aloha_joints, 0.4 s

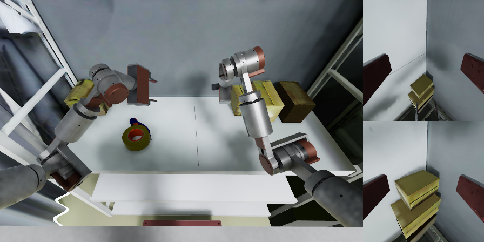R joints 154 -99 -107 -73 -13 103 -73, 680 -199 191, 63 -21 -74, 76 0 65, 84. L joints -130 -90 135 -104 -13 87 -136, 657 134 203, 63 -36 -69, 74 -1 68, 84. Torso joints 207. Base. Head 0 48. Camera 63 2 660, 67 0 -75, 0 -100 0
[-2.266, -1.564, 2.360, -1.817, -0.228, 1.521, -2.366, 1.00, 2.685, -1.736, -1.873, -1.281, -0.235, 1.790, -1.266, 1.00, 0.207, 0.000, 0.000, 0.000, 0.000, 0.837]

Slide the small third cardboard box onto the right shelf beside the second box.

done
